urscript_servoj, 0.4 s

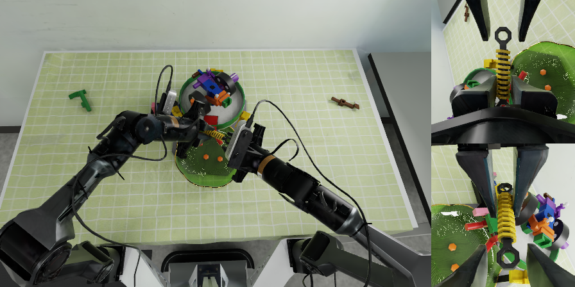R joints 47 63 -50 -23 24 -17, 262 -64 281, 69 50 -53, 72 -37 59, 32. L joints -33 88 -81 -30 49 -77, 299 -10 267, 29 -64 -71, -71 35 -61, 17. Camera -3 1 868, 41 -4 -91, -4 -100 3
servoj([0.8209, 1.0912, -0.8811, -0.4045, 0.4156, -0.2911]) # right
rq_move(175) # right
servoj([-0.5796, 1.5438, -1.4077, -0.5158, 0.8558, -1.3427]) # left
rq_move(213) # left

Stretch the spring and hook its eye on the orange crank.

servoj([0.8208, 1.0924, -0.8798, -0.4066, 0.4141, -0.2834]) # right
rq_move(255) # right
servoj([-0.5796, 1.5438, -1.4070, -0.5167, 0.8535, -1.3405]) # left
rq_move(255) # left
